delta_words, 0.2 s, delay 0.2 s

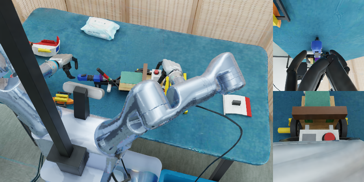R 99 942 775, -69 72 9, 11 -2 99, 73, tips -12 84 130, -25 143 145, -25 80 84, -39 82 69, -57 80 62. L -274 962 816, 70 71 -6, 9 -1 100, 50, tips 31 88 123, 57 127 143, 46 80 85, 53 84 62, 67 80 48. Camera 1058, 1 80 59, 100 -1 0

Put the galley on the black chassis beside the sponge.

R left 4 away 3 ccw 1 close 46t500500500i500500500 L left 4 down 4 near 6 tipaway 0 close 1
